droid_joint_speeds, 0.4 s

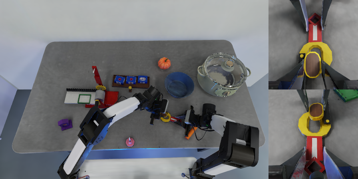R joints -15 94 36 -22 -49 -82, 274 -244 15, 28 70 -66, 93 -36 1, 25. L joints -49 133 103 -31 26 58, 305 -167 34, -10 -62 -78, -93 33 -15, 26. Camera -2 3 914, 47 -1 -88, -3 -100 0

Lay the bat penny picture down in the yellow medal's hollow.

[0.00, 0.00, 0.00, 0.00, 0.00, 0.00, 1.00, 0.00, 0.00, -0.02, 0.03, -0.01, 0.00, 1.00]
